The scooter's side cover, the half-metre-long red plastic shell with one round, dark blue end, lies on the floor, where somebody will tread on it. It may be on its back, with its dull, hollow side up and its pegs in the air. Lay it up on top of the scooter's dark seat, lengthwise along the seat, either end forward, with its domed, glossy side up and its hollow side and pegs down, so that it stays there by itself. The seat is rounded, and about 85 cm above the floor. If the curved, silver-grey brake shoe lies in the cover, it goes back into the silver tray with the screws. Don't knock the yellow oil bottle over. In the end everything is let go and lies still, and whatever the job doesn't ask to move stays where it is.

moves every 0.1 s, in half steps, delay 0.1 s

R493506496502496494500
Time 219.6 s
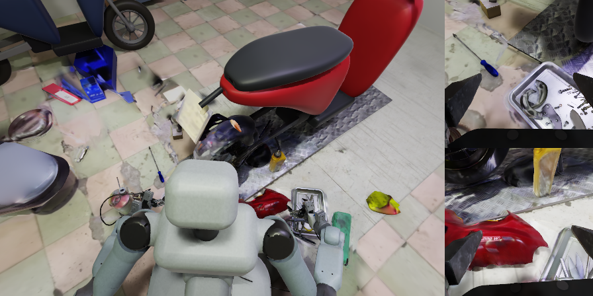C558 R602816363471560575593500536102e582740232 L410815379523558578596501470102e387734237

R486512491507492488500
R467526480514482477495
R455538470518476468495
R447546464521474465493
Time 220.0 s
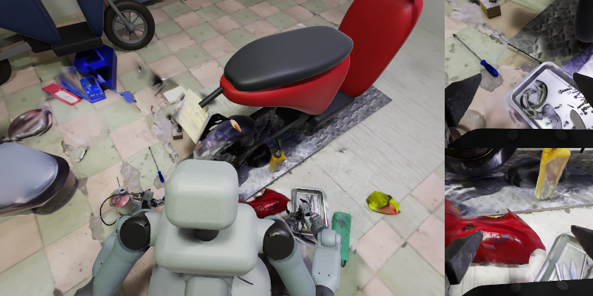C558 R597820361472557577586480546099e579741230 L410815379523558578596501470102e387734237

R445548462522472464500
R444548464524472462494
R446546465524472462500
R444546467522472464494
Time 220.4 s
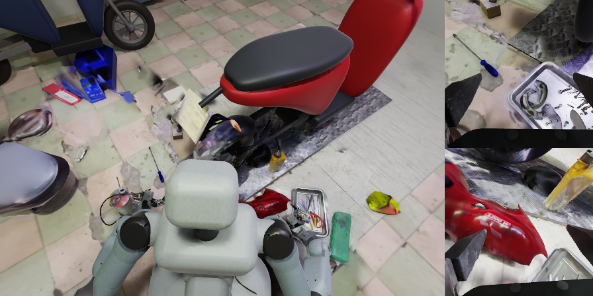C558 R587828354471552580567451556093e572742228 L410815379523558578596501470102e387734237

R447544469524472462500
R447544469524474462494e477508496
R449542471522474464500e510492498
R443544463521470463494
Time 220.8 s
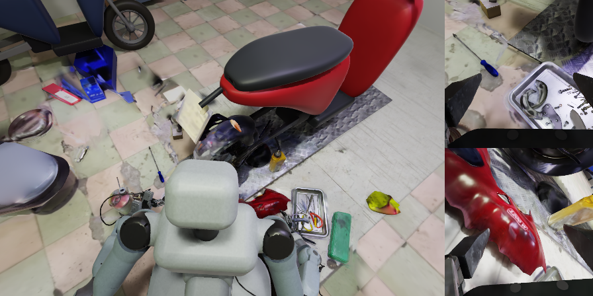C558 R575837348468546583532423555086e565745227 L410815379523558578596501470102e387734237

R441546461522470464500
R450550476520476470495e533500514
R457554485516480474500e553500524
R463562498507486485500
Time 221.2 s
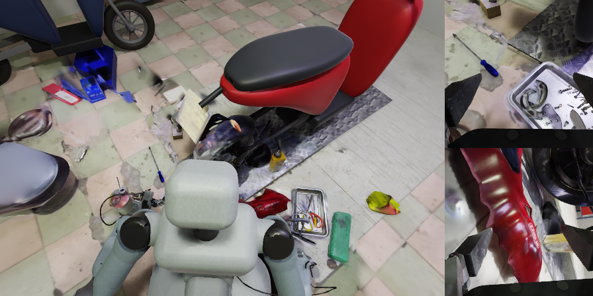C558 R565846343464542583502411546081e568746230 L410815379523558578596501470102e387734237

R470566514501494496500
R485548524e521528541
R492532516e526514532
R495518503
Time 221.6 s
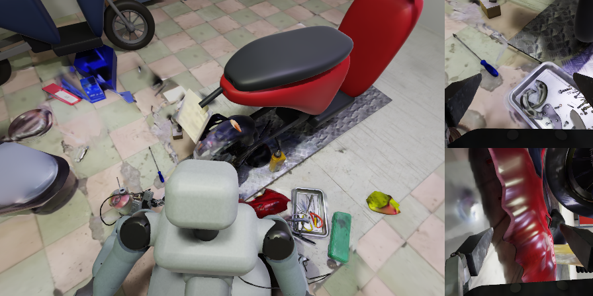C558 R562855345463542583499411545080e572750235 L410815379523558578596501470102e387734237

R496506502
hold
hold
R495506512
R491514524
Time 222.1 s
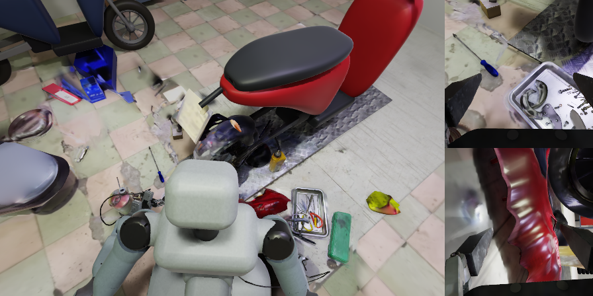C558 R561857345463543582499411545080e573751237 L410815379523558578596501470102e387734237

R483516536
R477516543
R476508548e509516526
R476502548e514512524
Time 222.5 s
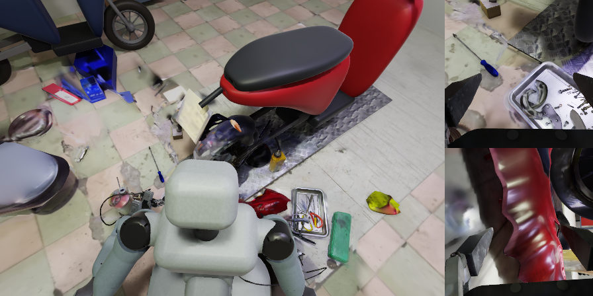C558 R558860354463542583499411545080e572755241 L410815379523558578596501470102e387734237

R477500533
R483498527
R492490519
R494480516
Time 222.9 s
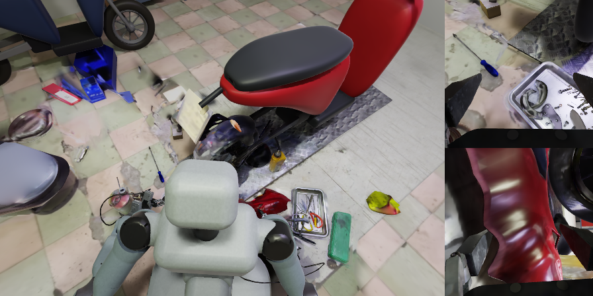C558 R555859359462543582498411546080e574757244 L410815379523558578596501470102e387734237

R498470512512500502485
R499462507522500502485e513496506
R498468506523502504473e513502513
R496472507523500504481
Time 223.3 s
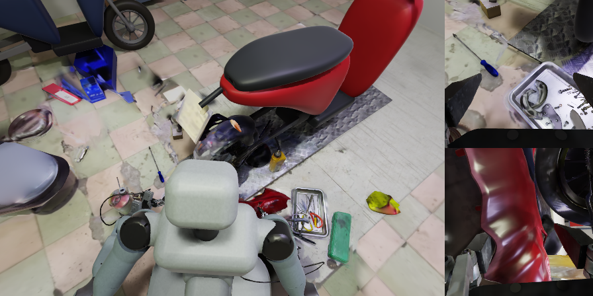C558 R555852361463532587500406535062e574757245 L410815379523558578596501470102e387734237

R495474512525500505473
R496476515525500505482
R495480519523500504473
R495480522523500504481
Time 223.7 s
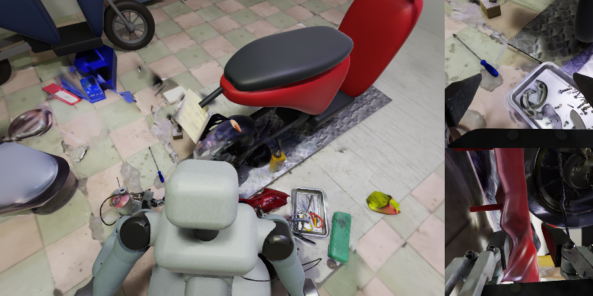C558 R554847363461515591503402517032e574760250 L410815379523558578596501470102e387734237

R495482527523500504476
R495484527522500505484
R497492519513502503483
R501500508504502501491
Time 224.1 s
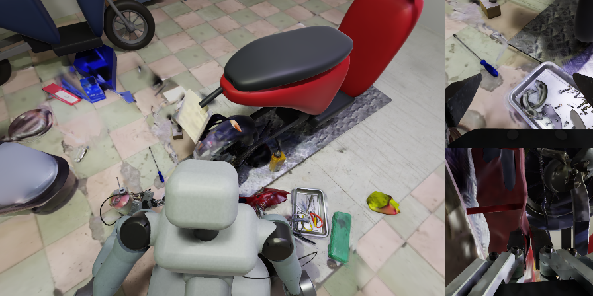C558 R553843368461500592506400503006e572764256 L410815379523558578596501470102e387734237

R500504500500500500495
R500504500498500499495
R500504500498500499495
R500504500
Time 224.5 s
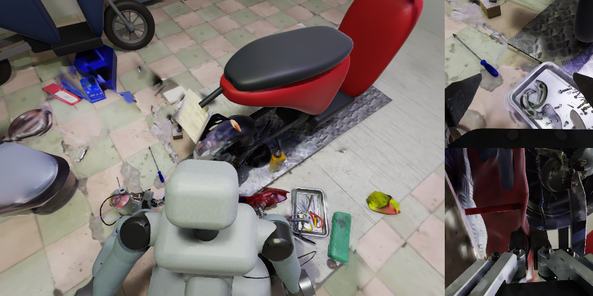C558 R553843368461500592506400503006e572765257 L410815379523558578596501470102e387734237

R501504498
R501504498
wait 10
R508492491
R513482482
R528454461
R536430447
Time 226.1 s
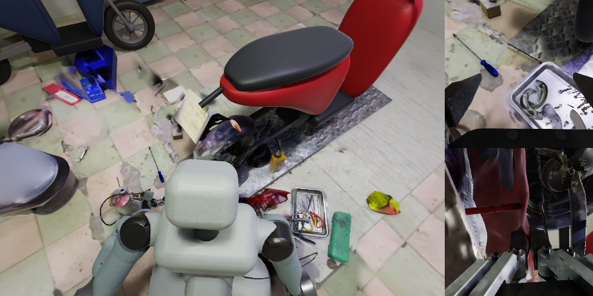C558 R555841364461503592504400505006e575760251 L410815379523558578596501470102e387734237

R545400452502502504495
R545388459499504504495
R547368474493506505495
R547360487488508505495
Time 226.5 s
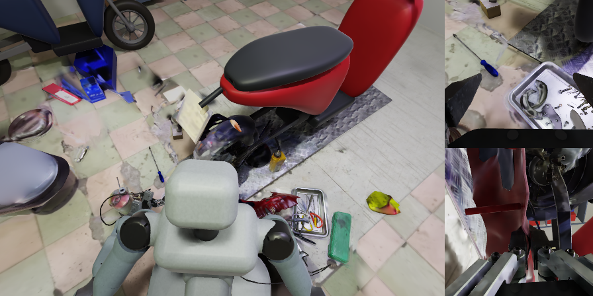C558 R566824354465509593506401511006e582744237 L410815379523558578596501470102e387734237

R546348494489508504495
R542346496489508504495e545356443
R542348496486508504495e541348456
R539350496485508503495
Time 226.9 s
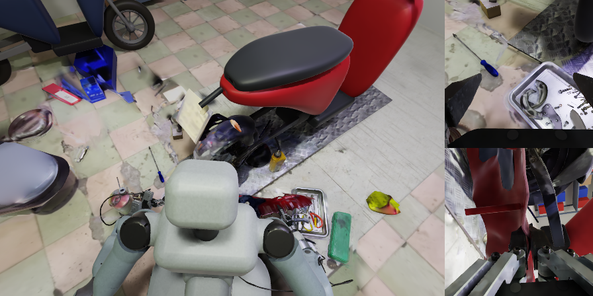C558 R577799353472521594510403524006e588717224 L410815379523558578596501470102e387734237

R541350495486508504495
R541350498486506504495
R540354502487506503495
R540356505489506501495
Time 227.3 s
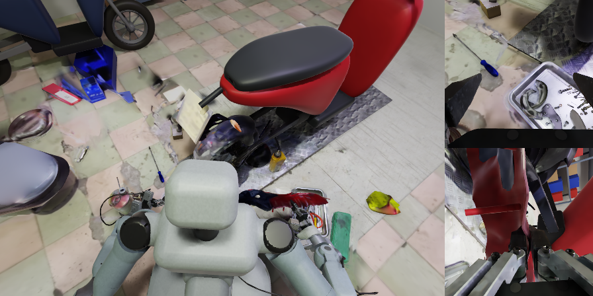C558 R588772351478533592515408536006e588691218 L410815379523558578596501470102e387734237

R535356511492504501495
R536358517494502501495e448444478
R533360523e453472479
R535356529504500498495
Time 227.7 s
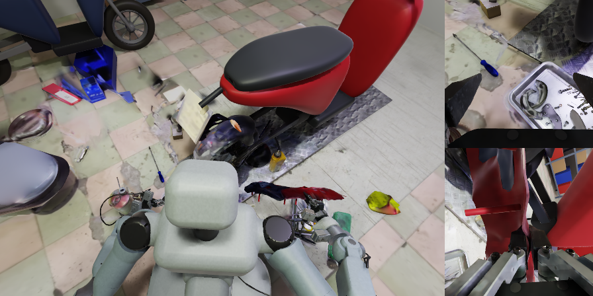C558 R597747353481539590518411542006e581674216 L410815379523558578596501470102e387734237

R532360534
R530368536e499482504
R529370540506494499495e512514502
R530358548513494500495
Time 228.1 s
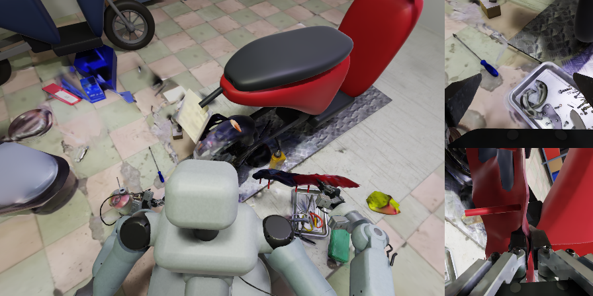C558 R603722359479539590519412543006e581668217 L410815379523558578596501470102e387734237

R529360556516494500495
R525368557517492498495e550528524
R521370562518490500495e566558527
R522358568524490499495
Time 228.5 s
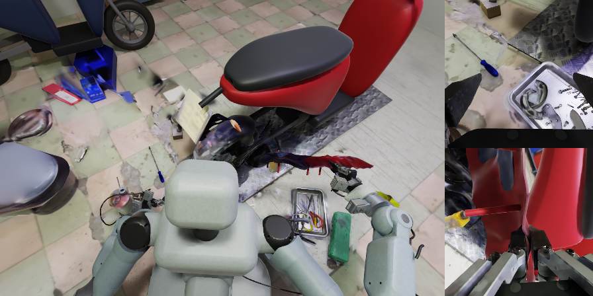C558 R608699370474532591517409537006e590671222 L410815379523558578596501470102e387734237

R522358570526490500495
R521362569526490500495e583556563
R519364568526488500495e588574576
R519352568529488503495
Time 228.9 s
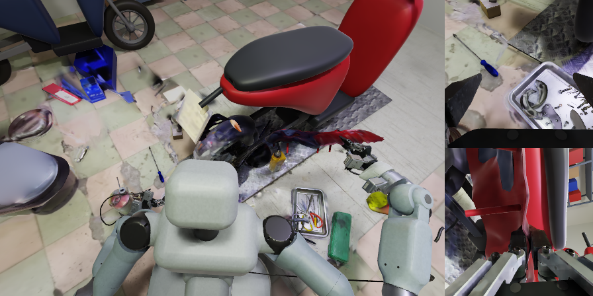C558 R612675384466520592514404526006e605680235 L410815379523558578596501470102e387734237

R522352568529488503495
R523358566526490503495e572548614
R522360565526490503495e569554630
R518350562529488503495
